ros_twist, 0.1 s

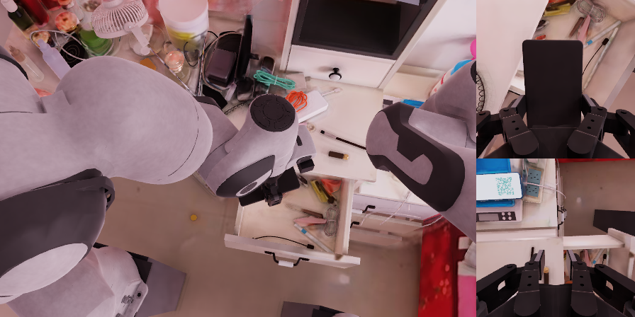R 395 -273 144, 0 0 -100, -100 -5 0, 28. L 290 -12 55, -6 -4 -100, -84 -53 7, 68. Camera 43 -17 959, 30 8 -95, 26 -96 0

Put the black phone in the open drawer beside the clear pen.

right_twist: {linear: {x: -0.021, y: -0.114, z: 0.058}, angular: {x: 0.00, y: 0.00, z: 0.00}}
right_gripper: {position: 0.028}
left_twist: {linear: {x: -0.048, y: -0.099, z: -0.078}, angular: {x: 0.00, y: 0.04, z: 0.27}}
left_gripper: {position: 0.027}
